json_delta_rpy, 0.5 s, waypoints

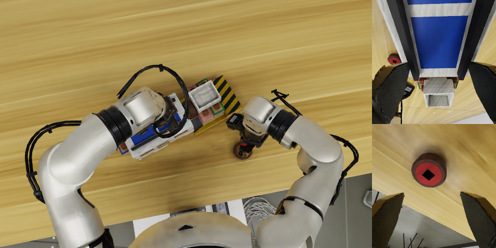R 201 -199 64, -24 -1 -97, 62 -77 -14, 64. L 298 -5 176, 10 -24 -97, 95 31 2, 64. Camera 126 -11 894, 19 -4 -98, -18 -98 0

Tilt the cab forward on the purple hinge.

{"right": {"position": {"x": 51.0, "y": 0.7, "z": 100.0}, "rotation": {"roll": 8.3, "pitch": -7.0, "yaw": 16.9}, "grip": 0.81}, "left": {"position": {"x": 0.4, "y": 2.0, "z": -2.0}, "rotation": {"roll": 0.4, "pitch": 0.0, "yaw": 0.0}, "grip": 0.28}}
